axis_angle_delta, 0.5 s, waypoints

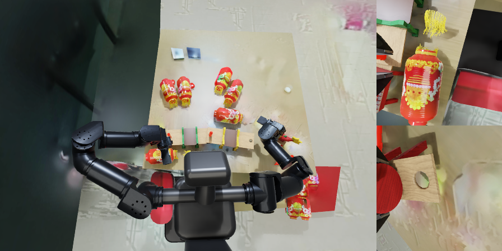R 345 -570 139, -5 -51 -86, 71 -62 33, 59. L 270 186 240, 0 0 -100, -18 98 0, 25. Camera 32 51 1326, 32 0 -95, -3 -100 -1

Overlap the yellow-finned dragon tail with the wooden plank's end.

right position: 0.1 0.1 2.2; rotation: -0.41 -0.12 0.91 2.5; gripper: 1.8
left position: 0.0 0.0 0.0; rotation: 0.94 0.32 -0.09 0.1; gripper: 2.5
